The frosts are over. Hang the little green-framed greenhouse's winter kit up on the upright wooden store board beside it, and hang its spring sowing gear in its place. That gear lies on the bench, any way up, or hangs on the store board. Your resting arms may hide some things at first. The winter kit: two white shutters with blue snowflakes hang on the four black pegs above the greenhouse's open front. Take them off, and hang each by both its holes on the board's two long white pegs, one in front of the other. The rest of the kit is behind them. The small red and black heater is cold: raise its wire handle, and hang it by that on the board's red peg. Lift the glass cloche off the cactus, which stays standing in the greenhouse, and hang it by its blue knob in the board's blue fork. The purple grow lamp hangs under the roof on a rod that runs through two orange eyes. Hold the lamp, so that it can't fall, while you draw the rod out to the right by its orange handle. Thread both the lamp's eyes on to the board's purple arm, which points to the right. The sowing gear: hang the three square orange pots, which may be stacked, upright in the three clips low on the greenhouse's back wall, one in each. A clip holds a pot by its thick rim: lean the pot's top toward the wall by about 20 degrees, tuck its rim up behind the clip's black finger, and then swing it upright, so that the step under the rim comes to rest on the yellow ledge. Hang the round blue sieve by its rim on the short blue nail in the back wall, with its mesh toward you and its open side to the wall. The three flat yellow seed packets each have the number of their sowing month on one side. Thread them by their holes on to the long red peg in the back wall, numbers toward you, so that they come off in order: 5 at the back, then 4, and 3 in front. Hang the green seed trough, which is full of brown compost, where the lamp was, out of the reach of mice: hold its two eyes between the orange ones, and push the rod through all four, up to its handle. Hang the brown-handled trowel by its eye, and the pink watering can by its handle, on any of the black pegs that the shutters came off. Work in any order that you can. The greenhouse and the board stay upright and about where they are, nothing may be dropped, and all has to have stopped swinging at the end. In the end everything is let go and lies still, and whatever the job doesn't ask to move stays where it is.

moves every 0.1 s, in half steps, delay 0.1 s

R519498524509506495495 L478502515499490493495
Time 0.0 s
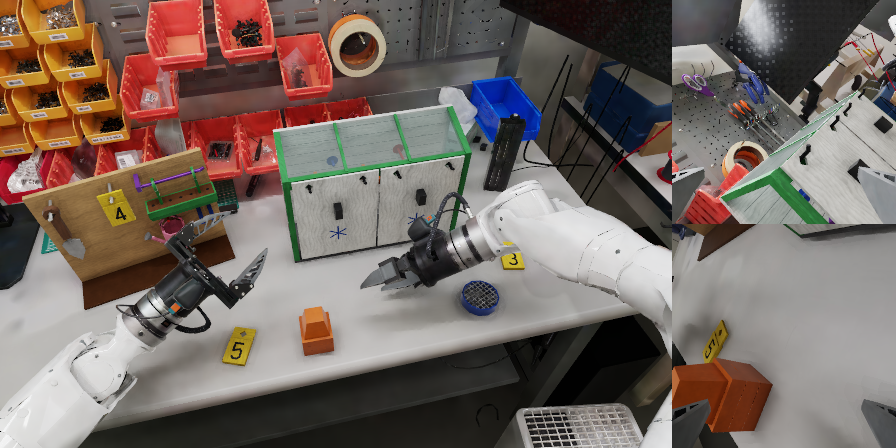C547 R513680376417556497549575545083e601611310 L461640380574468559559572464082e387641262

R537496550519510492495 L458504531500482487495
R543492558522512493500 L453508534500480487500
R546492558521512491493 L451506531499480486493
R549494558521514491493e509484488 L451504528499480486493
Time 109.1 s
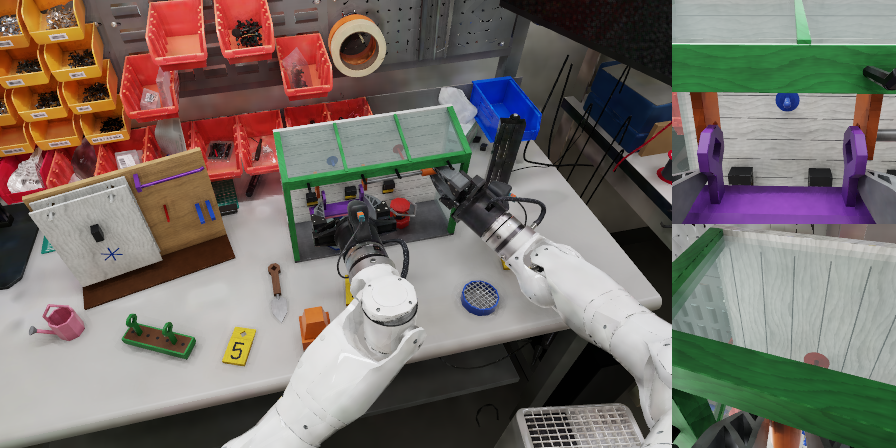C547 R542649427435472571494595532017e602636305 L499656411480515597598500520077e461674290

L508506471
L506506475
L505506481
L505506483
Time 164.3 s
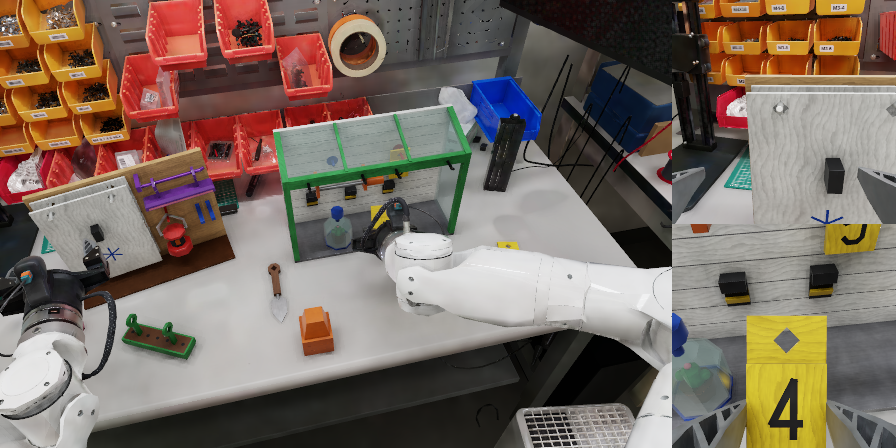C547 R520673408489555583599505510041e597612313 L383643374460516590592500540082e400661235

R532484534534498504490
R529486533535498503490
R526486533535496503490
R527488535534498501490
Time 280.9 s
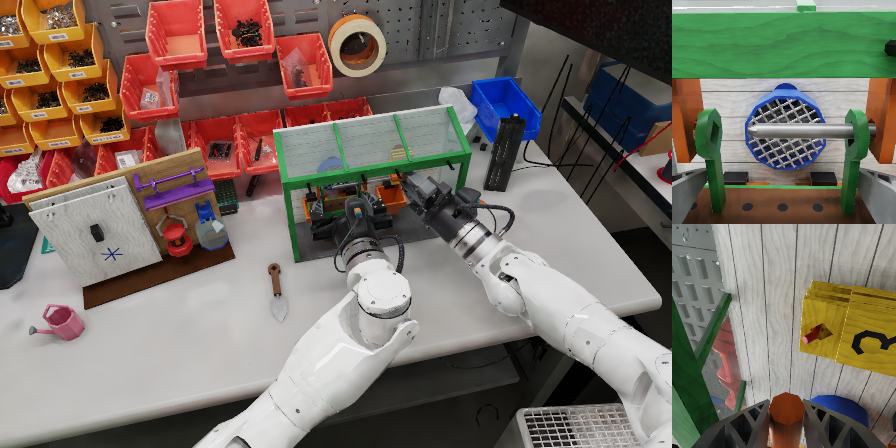C547 R526649423436472571494594532017e602643302 L498658417481514597598501519077e457671295

R481504495
R482504494
R481504495
R479504493
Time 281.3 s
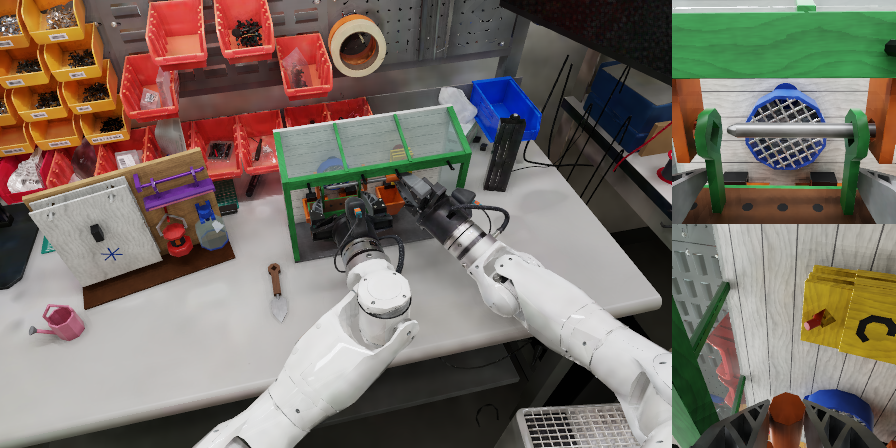C547 R524649423436472571494594532017e601643302 L498658417481514597598501519077e457671295

R479504493
R478506492
R478506495
R477506493
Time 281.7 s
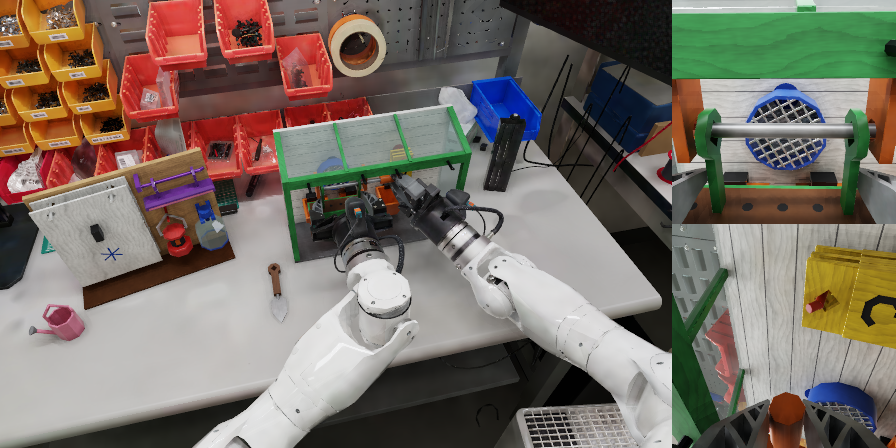C547 R521649422436472571494594532017e601643303 L498658417481514597598501519077e457671295

R478504492
R478504492
R479504493
R478504495
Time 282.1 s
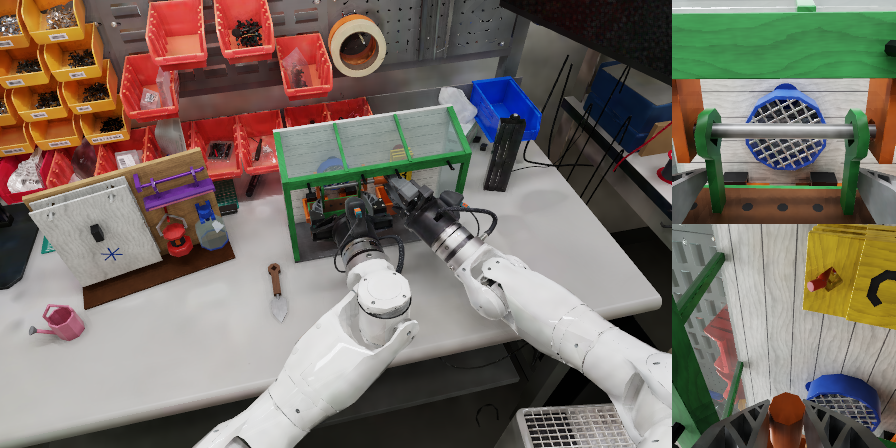C547 R518649422436472571494594532017e600644303 L498658417481514597598501519077e457671295

R482504494
R483502495
R483502498
R486502498
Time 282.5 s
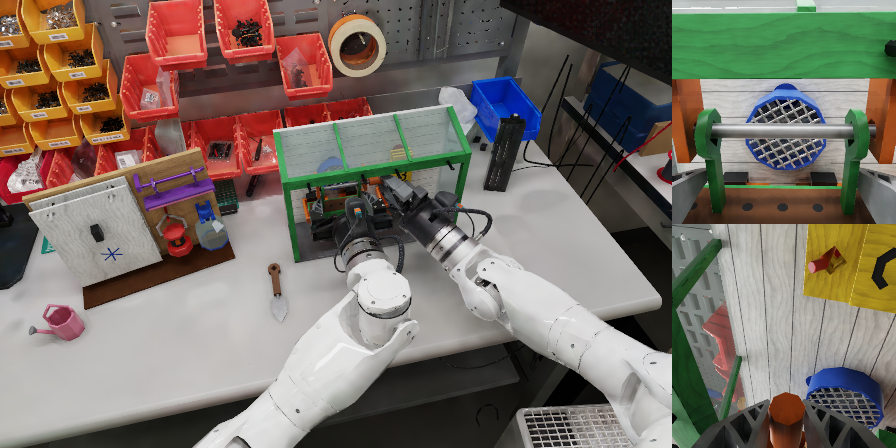C547 R515649421436472571494594532017e600644303 L498658417481514597598501519077e457671295

R490502497
R496500498
R496500498
R496502498
R496502498
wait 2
L502502499
hold
R497500500 L502502499500500497514
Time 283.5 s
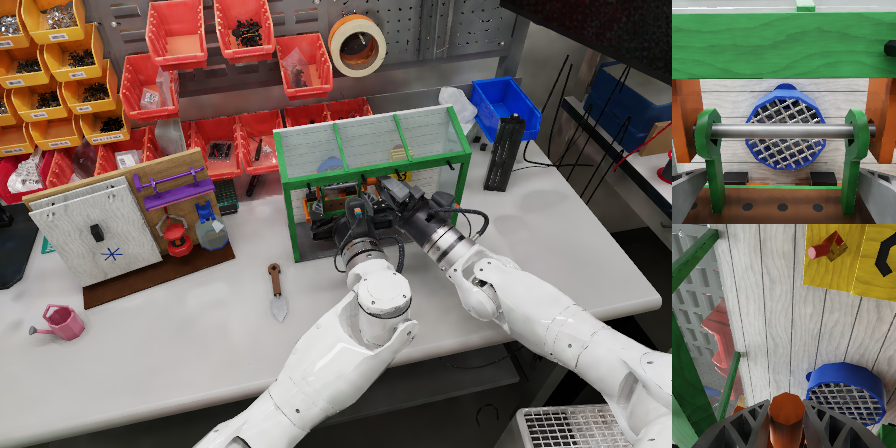C547 R514649421435472571494595532017e599644304 L498658417481514597598501519077e457671295

R496500498 L502502499500500497506
R496500498498500501514 L506498475499500498506
R496500498498500501512 L512494450
R515508480500500500510 L493498439
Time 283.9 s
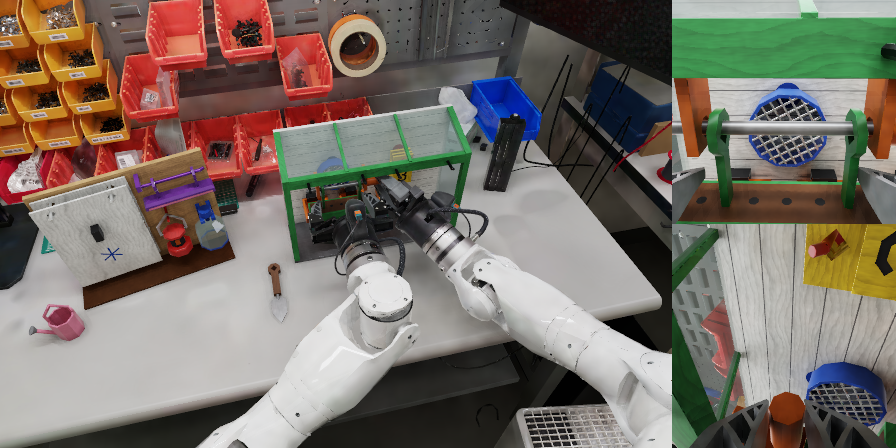C547 R514649421435472571494595532023e600644303 L498658414480514597598500520081e456672293

R539516462 L469506441503502500500
R541520465 L463508456
R515524468497500492500 L457510468
R488526466496498485500 L443510473
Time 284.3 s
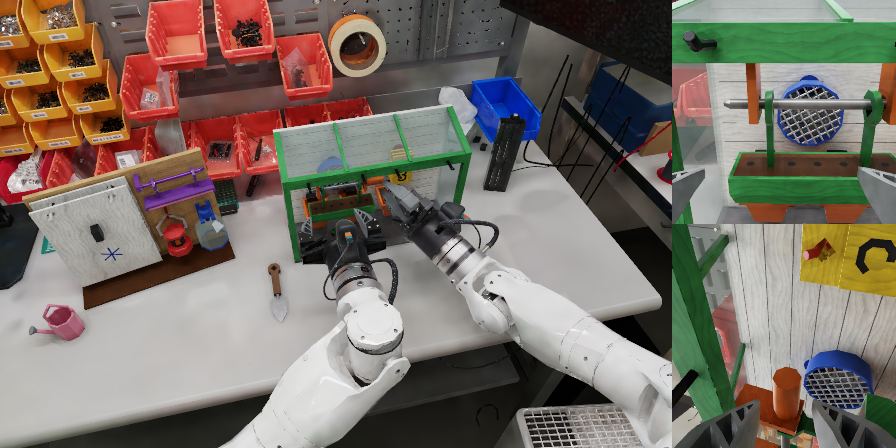C547 R518652415435472571494595532028e604643299 L493658404481513597598500519082e450677287

R480526462496496482500 L427516476e444518455
R490516475497498490500 L452510484e466512466
R485512484497498487500 L451510483
R470516485495498478500 L440510479
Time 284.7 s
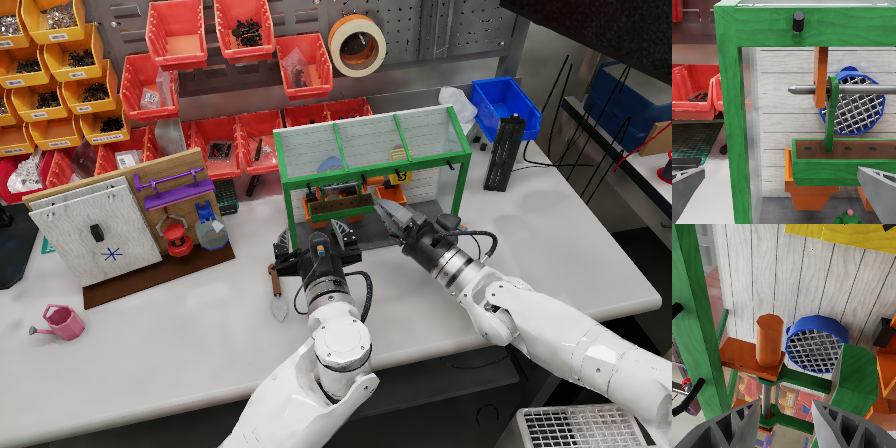C547 R514657409431481570503596529028e607641296 L483660399482513597598500519082e441679280

R462514481496496475500 L426516477
R476502489499498486500 L452508484
R481504492499498486500 L452508482
R477512490497498480500 L441510477497498500500
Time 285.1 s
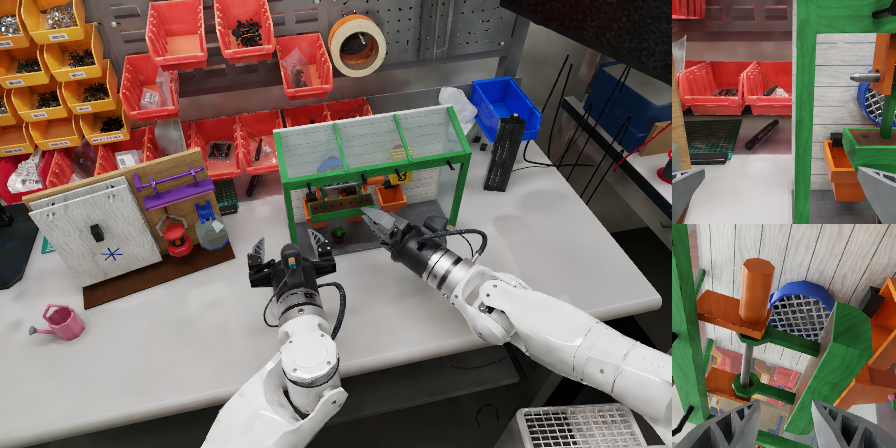C547 R508660406428493569516595526028e608639296 L472662395481513597598500519082e432680273

R472510487494496477500 L425514475
R481502492498498484500 L452506484
R481500492499498486500 L451508483498496497491
R480510490497498480500 L443510479495496497491
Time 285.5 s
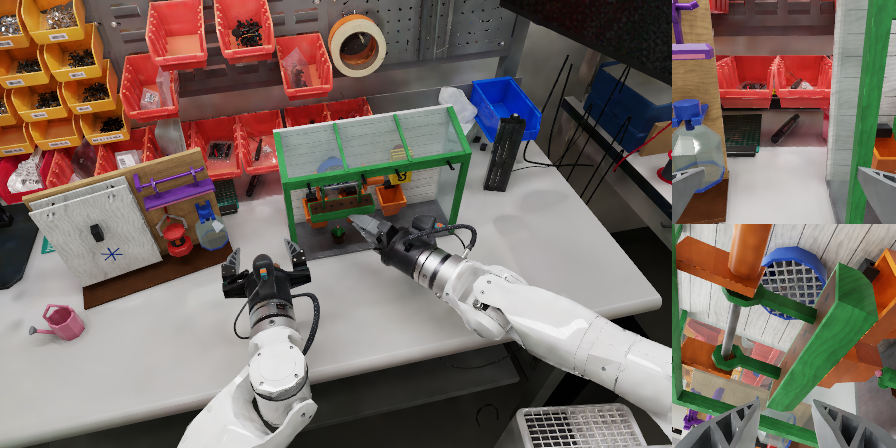C547 R503663404427505568529593523028e608636297 L461664391480514597598501520080e423678267

R473508488495496478500 L427510476496496498494
R481500492497496487500 L451504483
R481500492498496484500 L451506483497496500500
R480508490495498478500 L440508479495496497500
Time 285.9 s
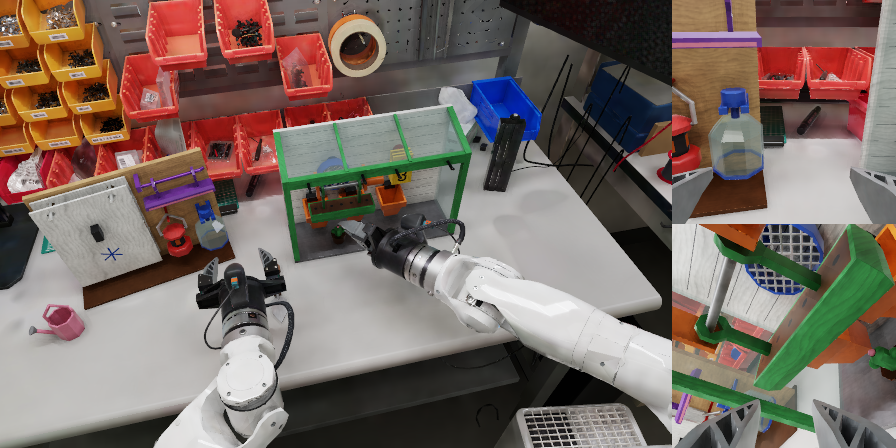C547 R499666402427517566540589521028e608634299 L450666387478517596598500522073e416676260

R471504489497496477500 L426508474493496498500
R479500493499496486500 L451504483
R481500495497496487500 L451504483496496498500
R481508492495496481500 L440508479495494497500
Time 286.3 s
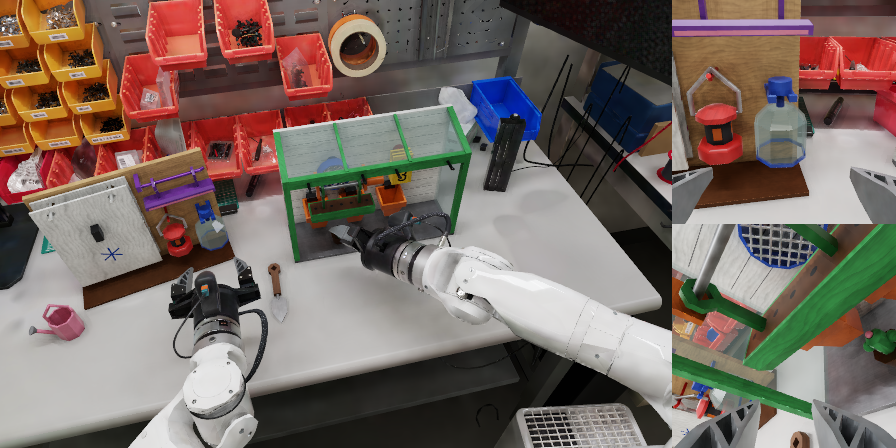C547 R495668400429529564552583519028e607632301 L439668383477521595597500524073e410673253

R473504488495496478500 L425504475493492498500
R479498493499498486500 L452502484496496498500
R479498493499496486500 L451500483496496498500
R481508492495496478500 L441506477492494496500
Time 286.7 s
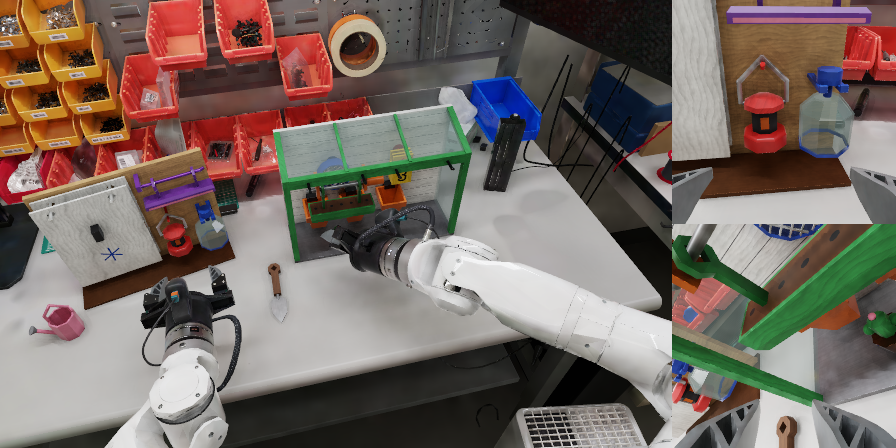C547 R491670398433540562562576518028e604630305 L427669379474525593596499527073e405669247

R474504493494496477500 L426502474490492497500
R480498498497498487500 L451500483496494498500
R482500496497498487500 L451498483496494498500
R483510495495498478500 L441504477492494496500e477470475
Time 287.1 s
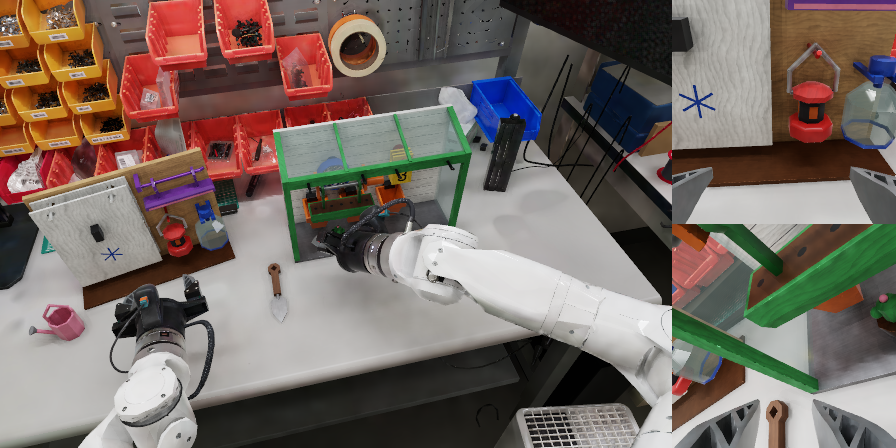C547 R488672397438551559571568516028e600627310 L416670375471531590595498531073e401664241

R474504493495496478500 L425500475490490497500e478466472
R480498498497496487500 L449498484493494498500
R483500498498496484505 L450498481493494498488
R483506498495498478505 L439502477489492496488
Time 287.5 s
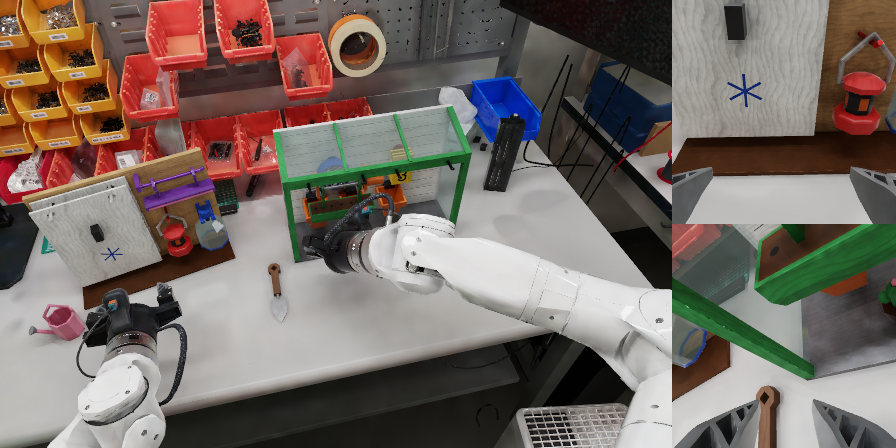C547 R484674395444561556580558516029e594625315 L405671371468537587593498536071e398660237

R472504494495496478500 L426498474489490496493
R479500496497498487500 L446496484493492498500
R482502496496498485500 L446498484493492498500
R482506496494498479500 L437502478489490496500
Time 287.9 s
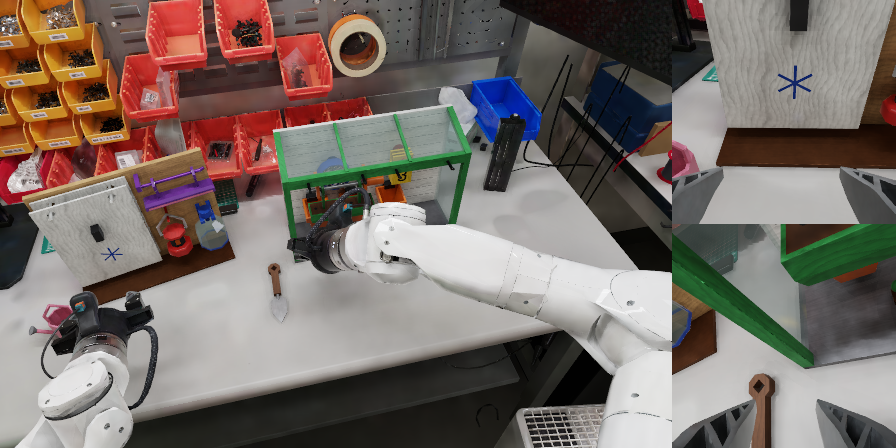C547 R481676394452570553587548516032e586621319 L395671367465544582592499540062e397658234

R472504494495496478500 L422500472488488494500
R479500496499496486500 L447498481492492496500
R479502496498496484500e457474516 L445496482492492496500
R482506496494498479500e444470519 L440500479488490494500
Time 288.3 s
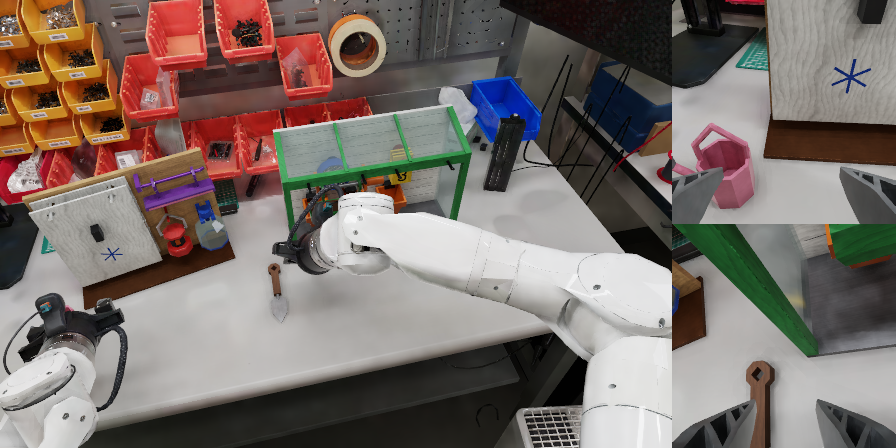C547 R477677392461578549592536516032e578618324 L383671362462551577589499545062e397656232

R473502495497496480500 L430494476489488496500e476462499
R478500497498498484500 L448492482493492498500e474456493
R475504494494498479500 L470496491
R472506494493496475500 L489498499
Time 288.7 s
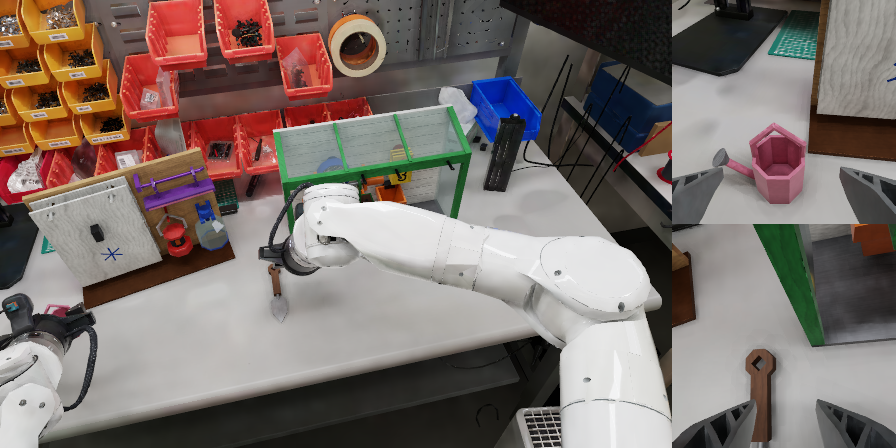C547 R474679391472584546596523516032e567614327 L373671359459557571587501550062e393651232

R467502493495496478500
R472502494496496482500 Le489478496
R478502497497498487500 Le488474494
R483502498499498488500 L496502498
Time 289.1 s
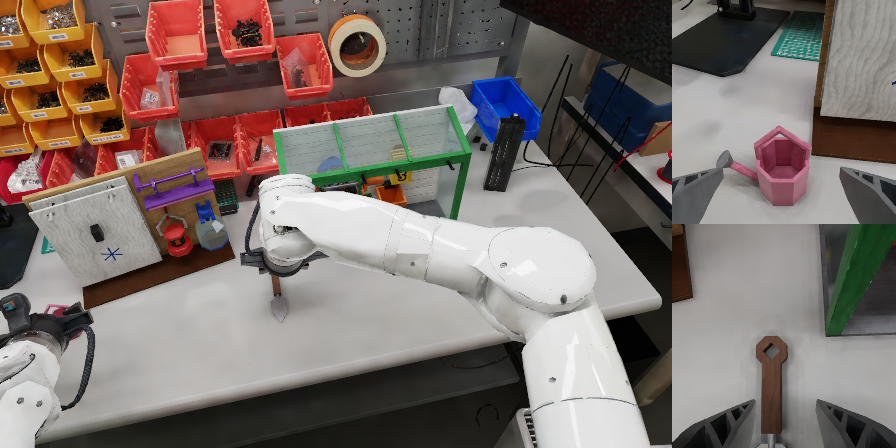C547 R469680390483589542598510518032e553611328 L373671359459557571587501550062e392649232

R485502497499498488500
R485500497497498490500
R485500497497500490500
R490500500498500491500 Le492480496
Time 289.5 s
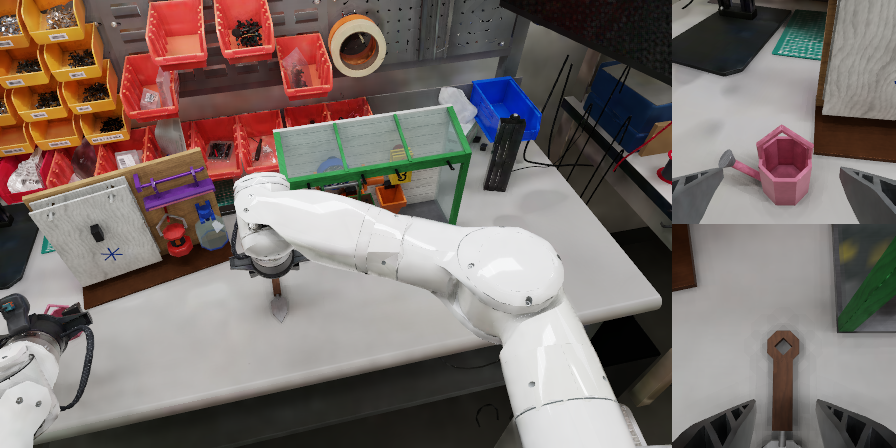C547 R466681389490591540598502519032e545610328 L372671358459557571586501550062e392648231

R493500501 Le492482496
hold
hold
hold
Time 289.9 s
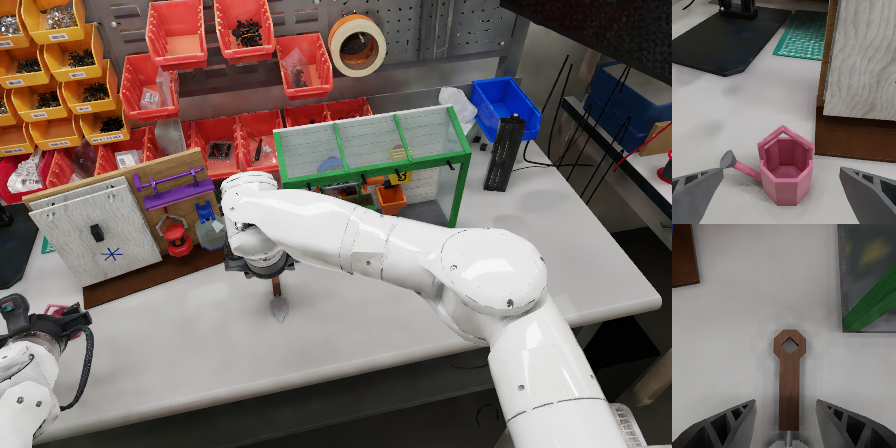C547 R465681388492592539598500520032e541610327 L372671358458557571586501550062e391646231

hold
hold
hold
hold
hold
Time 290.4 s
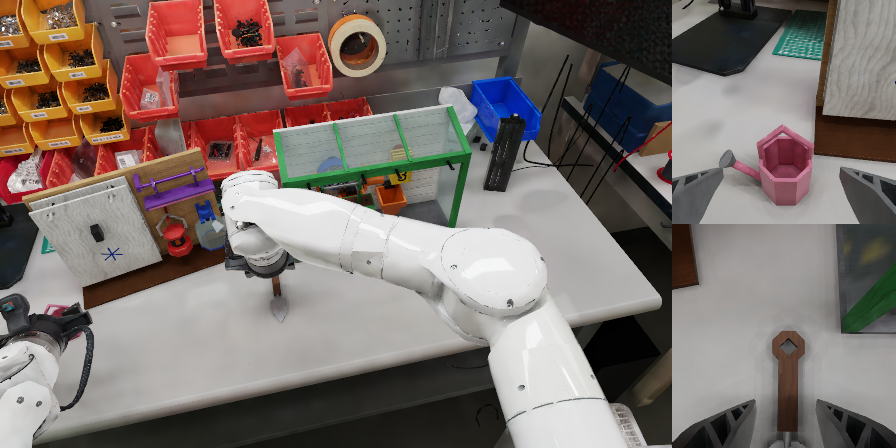C547 R465681389492592539598500520032e541610327 L372671358459557571586501550062e391646230

R500526513 L498510507511500504500
R499552524501502502500 L493520513520500510500
R500552516 L499530506513500507500
R497546510 L501530507515500509500
R494542515 L496528514521500514500
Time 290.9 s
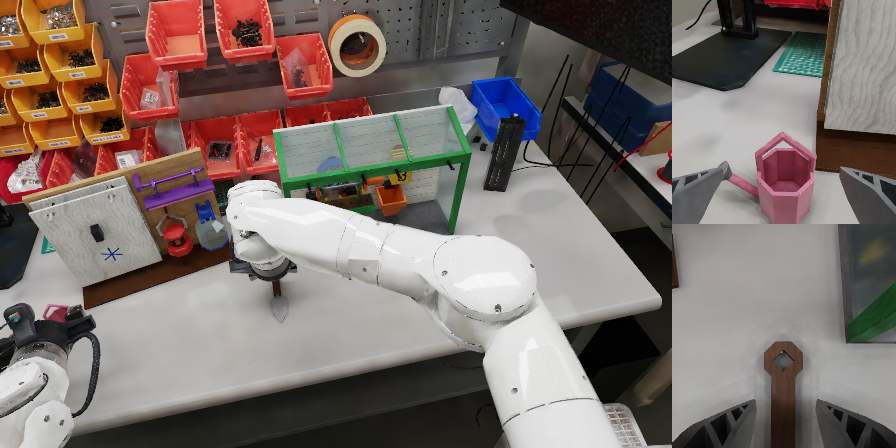C547 R465688393492591540598500519032e539613327 L371672361455545577586499551062e394649227

R497532510 L498534504511500507500
R498516501 L497532505507500505500
R499504498 L491520515513500507500
R499504498 L494528515511500507500
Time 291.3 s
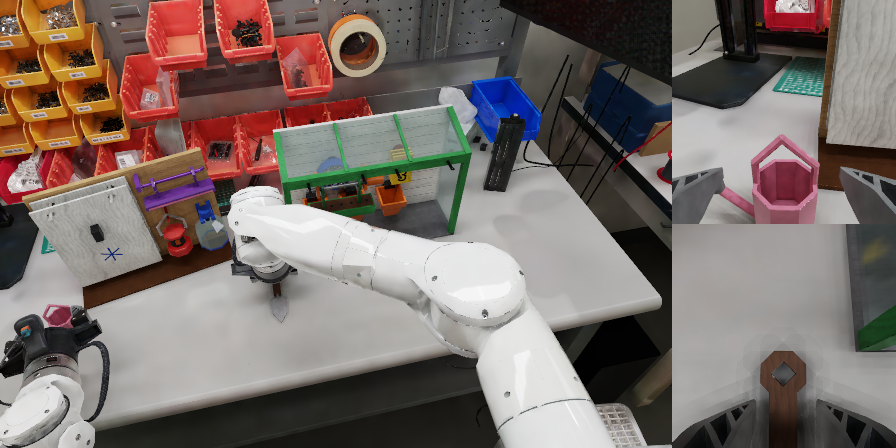C547 R465693394492591540598500519032e538616327 L369676364452533581586500551062e395650225

R498504497 L496520508507500505500
R499504498500502500468 L497512510
R499502498500502500468 L496508511501500502500
R499500498499500498481 L494506512504500502500
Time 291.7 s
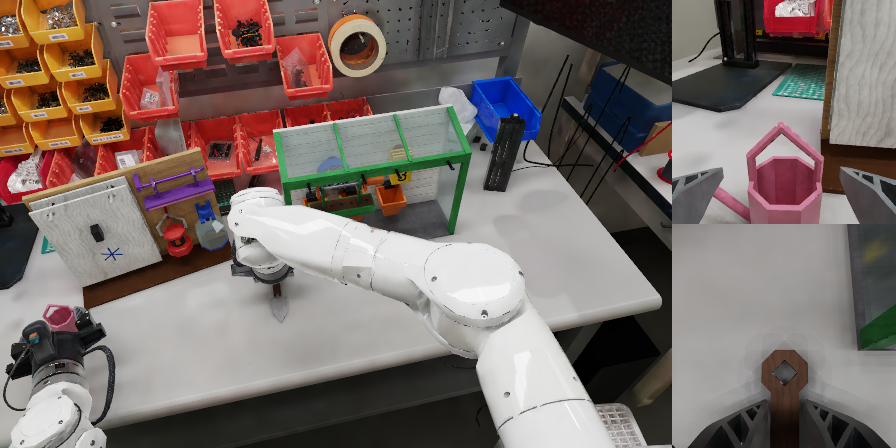C547 R464693394492591540598500518017e537616327 L368680366451529583586500551062e395651226

R500500500500500500487 L494506512
R500500500500500500487 L494508512
R502500499500500500487 L496504511501500502500
L499504506
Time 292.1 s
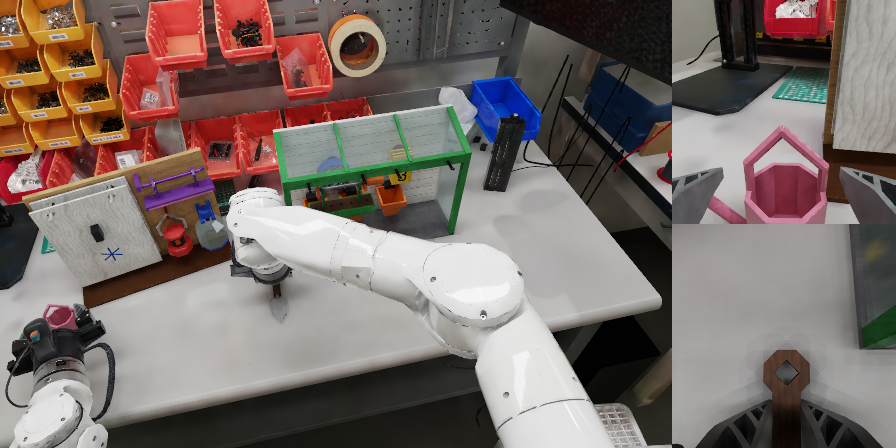C547 R464693394493591540598500518014e537616327 L367681368451527583586500551062e395652228

L502502503
L502500503501500502460
L501500502501500502460
L502502499500500500460
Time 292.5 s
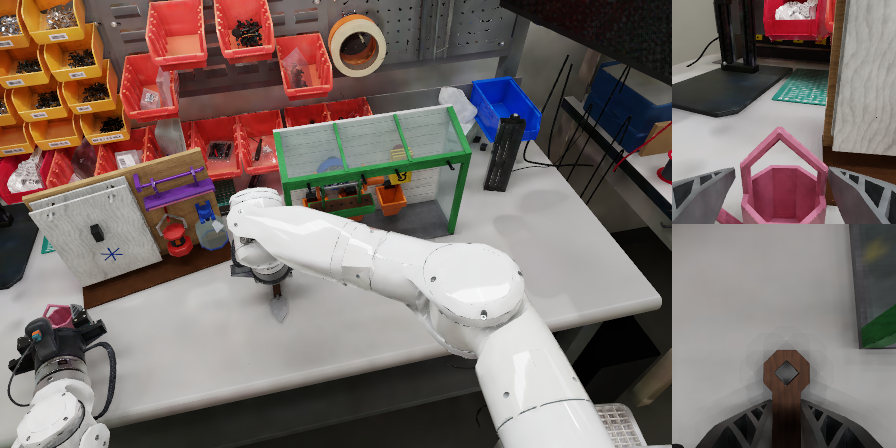C547 R464693394493591540598500518014e537616327 L366681368451526583586500551047e395652229

L502502499500500500460
L502502499500500500460
L502500499500500500460
hold
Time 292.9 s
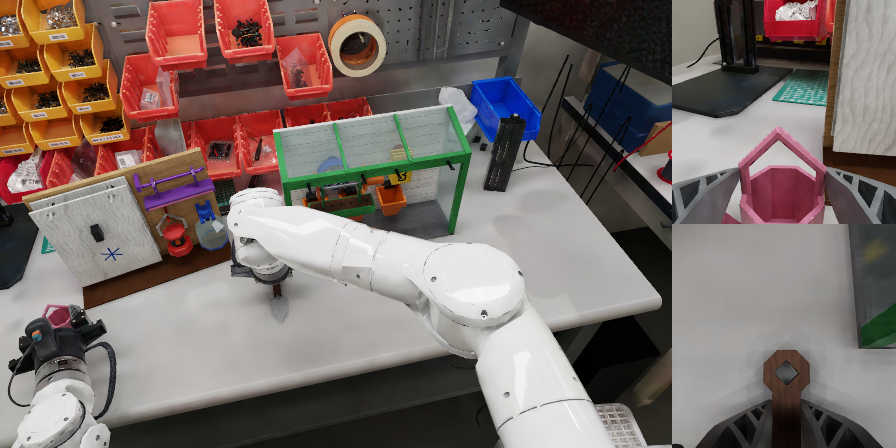C547 R464693394493591540598500518014e538616327 L367681368451526583586500551044e395652229

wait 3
R504476499504502499490 L508476504
R509452495508504497490 L517452505501502502490
R522450493516504498490 L541448516507508505490
R535464490523504497490 L560464521508510507490
R549476487525504496490 L574480523507510505490
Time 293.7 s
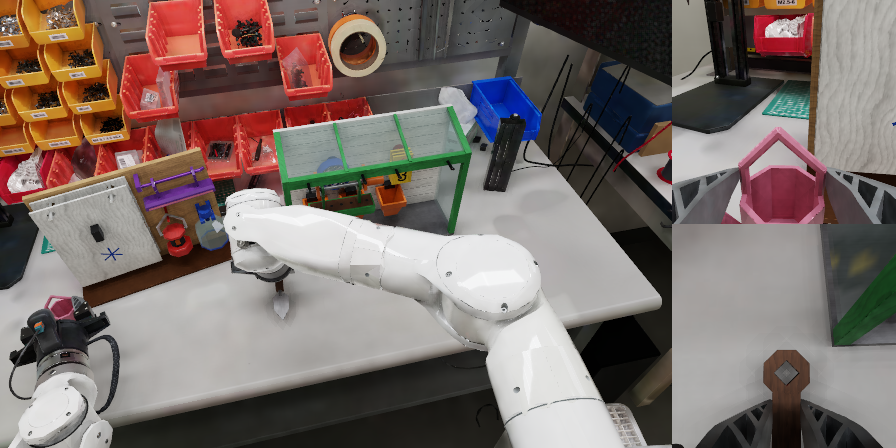C547 R468686392496588547599497515014e542612327 L372675370452524585587501549044e394652229

R529486492516502498490e530468499 L546484517505506503490
R533482497516502498490e534460498 L545484515505506503490
R548468500524502499490 L558480518505508506490
R562464497527500499490 L575478525507510505490
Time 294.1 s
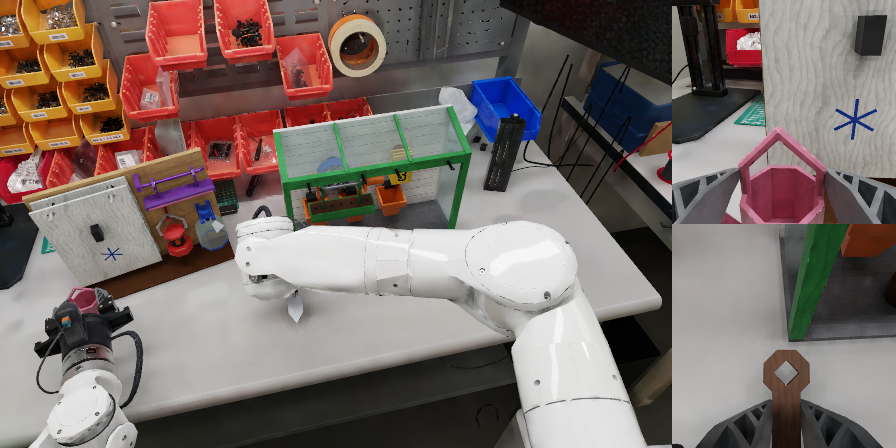C547 R475683390499581559599494511014e550607327 L382672373455520587589502545044e394653232

R539480497514500499490 L545486515504506502490
R541478501514500499490e534466491 L547488514501506502490
R551470503523500500490e546456487 L558484515502506503490
R568462505528498501490 L576478522505508503490
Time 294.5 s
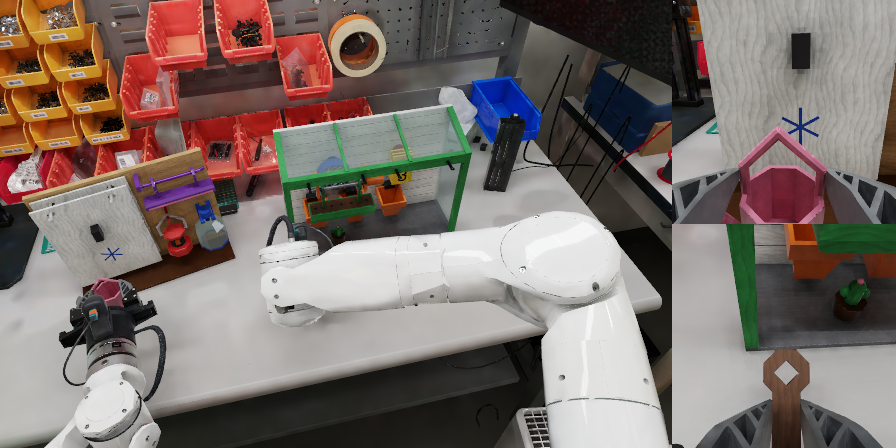C547 R485679390499572569599492509014e560603326 L393670376459517590591503541044e395655236

R540476502516498500490 L547488514504504502490
R544478504516498500490 L547486514504506502490
R552468508522496503490e548468480 L558482515502506503490
R569466507525498503490e559464471 L573480519502506503490
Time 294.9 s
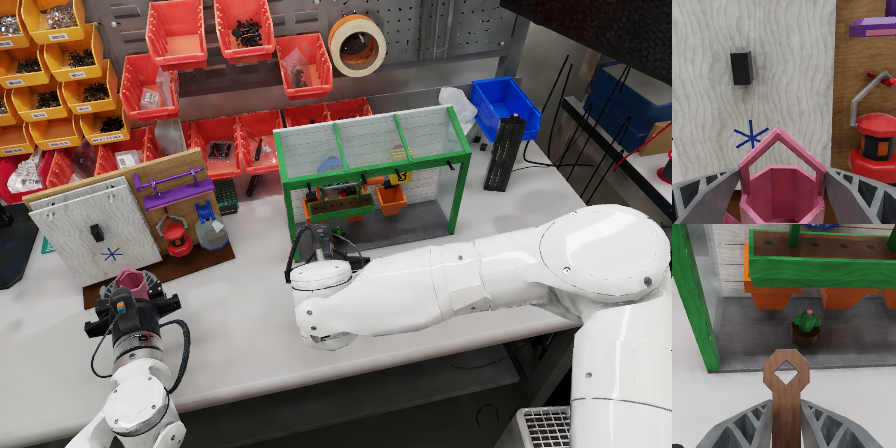C547 R495674390498562579599491510014e569598324 L404667379462515591592505538044e397659241

R545472508517498502490 L548484513
R543476507516498500490 L546486513502504499490
R553468512522496503490 L555482515503504500490
R568466512524496504490 L573478519503506500490
